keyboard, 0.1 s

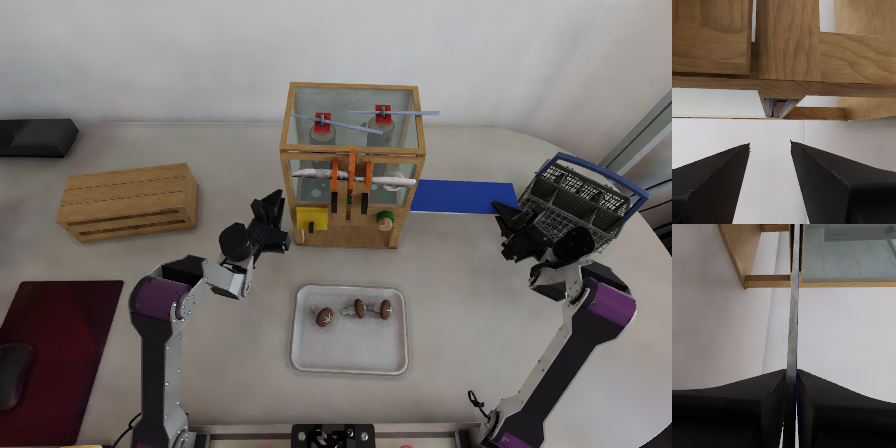R 396 726 497, -58 0 82, 0 -100 0, 6. L -131 721 517, 37 -2 93, 2 100 1, 37. Camera 848, 1 85 52, 100 -1 0

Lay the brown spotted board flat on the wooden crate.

R> a3 x6 L> a1 f1 w1 q1
